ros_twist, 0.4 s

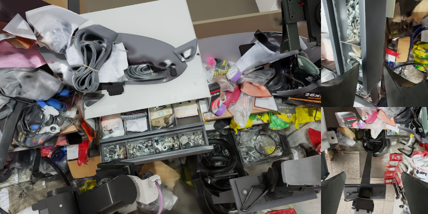R 272 -362 1446, 44 -1 -90, -1 -100 1, 87. L 125 107 1227, 49 -42 -76, -84 0 -54, 38. Camera 1 -9 1916, 37 -4 -93, -19 -98 -4

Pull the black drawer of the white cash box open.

right_twist: {linear: {x: 0.000, y: 0.000, z: 0.000}, angular: {x: 0.00, y: 0.00, z: 0.00}}
right_gripper: {position: 0.087}
left_twist: {linear: {x: 0.009, y: -0.010, z: -0.015}, angular: {x: 0.00, y: 0.00, z: 0.00}}
left_gripper: {position: 0.038}
